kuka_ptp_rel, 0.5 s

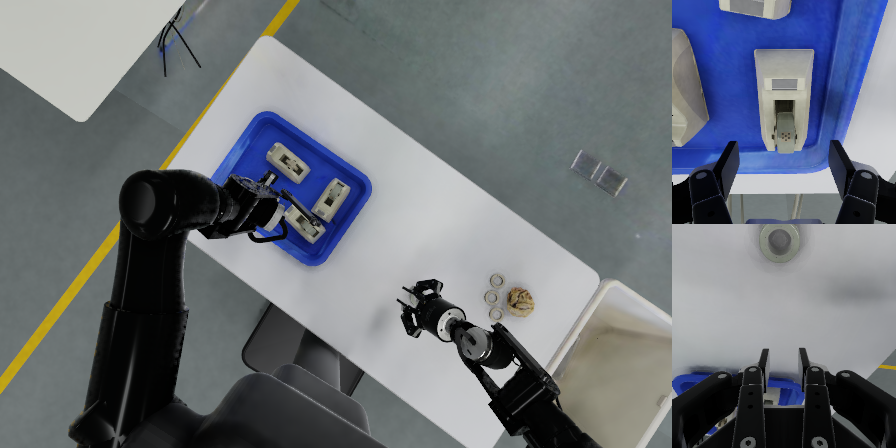R joints 70 -21 -25 80 50 -13 -22, 281 -70 128, -6 42 -91, -99 -13 0, 29. L joints -83 22 58 -84 -59 34 11, 275 375 102, 0 34 -94, -100 1 1, 71. Camera 306 148 1003, 3 2 -100, 56 -83 0

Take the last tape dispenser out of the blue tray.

R: GRIP(29.5)
L: PTP_REL {A1 2.40, A2 -5.73, A3 -0.65, A4 13.89, A5 1.61, A6 -4.37, A7 3.06}
L: GRIP(72.3)
